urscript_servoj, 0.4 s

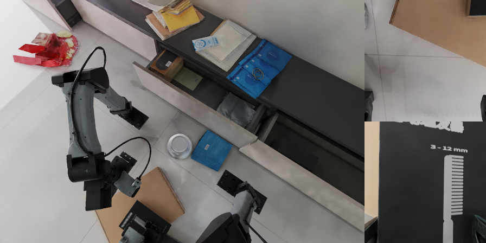R joints 153 125 87 -40 22 56, -371 -71 156, -1 42 -91, 100 7 3, 80. L joints -138 96 80 -71 -4 -50, -220 110 278, 1 -8 -100, -100 -5 -1, 98. Camera -103 -79 959, 26 18 -95, 57 -82 0
servoj([2.6745, 2.1748, 1.5101, -0.6958, 0.3827, 0.9778]) # right
rq_move(48) # right
servoj([-2.4010, 1.6739, 1.3973, -1.2461, -0.0733, -0.8723]) # left
rq_move(0) # left

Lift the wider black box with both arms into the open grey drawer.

servoj([2.5443, 1.8958, 1.0658, -0.3264, 0.1450, 0.9315]) # right
rq_move(67) # right
